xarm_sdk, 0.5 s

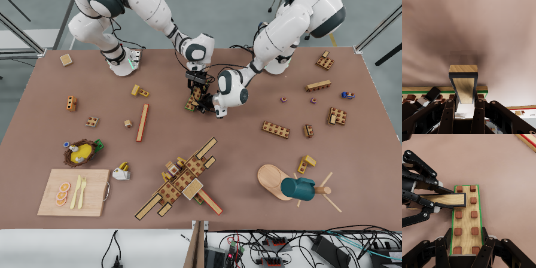R 221 -19 15, 45 -20 -87, -41 -91 0, 64. L 300 -9 31, -28 -65 -71, 92 -40 0, 33. Camera 827 28 939, -34 -2 -94, 0 100 -2
right.set_servo_cartesian([220.9, -18.9, 15.2, 179.9, -29.8, -24.1])
right.set_gripper_position(606)
left.set_servo_cartesian([299.8, -8.7, 31.1, -179.9, 45.2, 66.7])
left.set_gripper_position(313)

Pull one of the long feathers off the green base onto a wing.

right.set_servo_cartesian([220.9, -19.0, 15.1, 180.0, -29.7, -24.1])
right.set_gripper_position(220)
left.set_servo_cartesian([299.6, -8.6, 31.1, -179.9, 45.2, 66.7])
left.set_gripper_position(0)
